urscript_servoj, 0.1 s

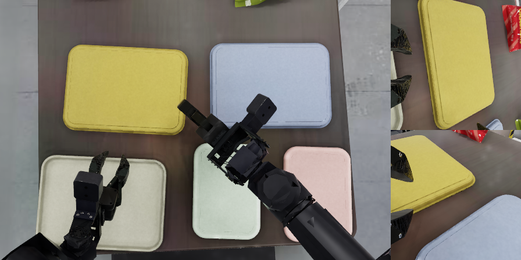R joints -13 -18 45 -74 -103 7 -23, 451 -1 -109, 53 45 -72, -45 -57 -69, 43. L joints 14 40 -38 -104 40 15 29, 341 176 -97, 70 -13 -70, -23 -97 -4, 33. Camera 300 -8 851, 10 -1 -99, -4 -100 1
servoj([-0.2339, -0.3116, 0.7922, -1.2932, -1.8024, 0.1258, -0.3999]) # right
rq_move(138) # right
servoj([0.2423, 0.6981, -0.6561, -1.8197, 0.6925, 0.2640, 0.5133]) # left
rq_move(164) # left

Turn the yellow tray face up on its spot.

servoj([-0.2466, -0.3236, 0.8220, -1.2949, -1.8286, 0.1052, -0.3960]) # right
rq_move(136) # right
servoj([0.1356, 0.7944, -0.5591, -1.7375, 0.8591, 0.3544, 0.2997]) # left
rq_move(162) # left
